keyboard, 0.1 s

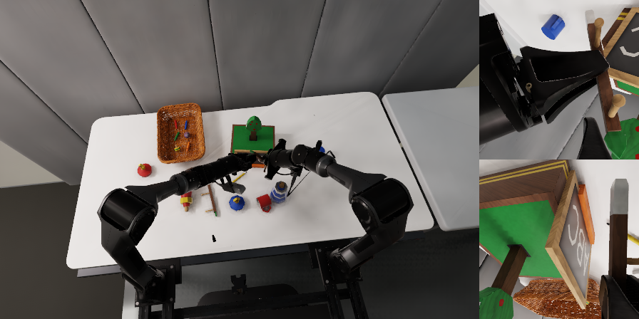R 81 840 438, -42 83 37, -38 21 -90, 10. L 24 798 427, 73 44 52, -68 59 44, 32. Camera 982, -1 88 47, 100 1 0

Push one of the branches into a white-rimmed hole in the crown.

R> x10 L> x1
